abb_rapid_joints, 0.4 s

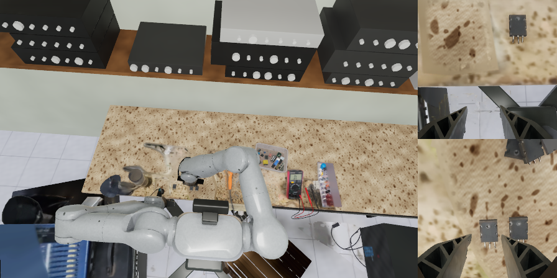R joints 9 -105 -47 -84 -159 -1 -42, 298 110 39, 0 1 -100, -8 -100 -1, 27. L joints 115 -2 -53 -139 -95 7 50, 194 249 39, 34 0 -94, -1 -100 0, 28. Camera -89 15 1324, 48 1 -88, 6 -100 2
T_ROB_R: MoveAbsJ [9.0,-105.0,-47.2,-84.3,-158.8,-0.9,-42.5], vmax, fine, tool0;
T_ROB_R: g_MoveTo 27.0;
T_ROB_L: MoveAbsJ [114.9,-2.1,-53.3,-138.8,-95.3,7.2,50.5], vmax, fine, tool0;
T_ROB_L: g_MoveTo 27.9;

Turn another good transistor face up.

T_ROB_R: MoveAbsJ [6.7,-97.8,-46.8,-79.6,-139.3,-18.4,-40.0], vmax, fine, tool0;
T_ROB_R: g_MoveTo 27.5;
T_ROB_L: g_MoveTo 28.1;
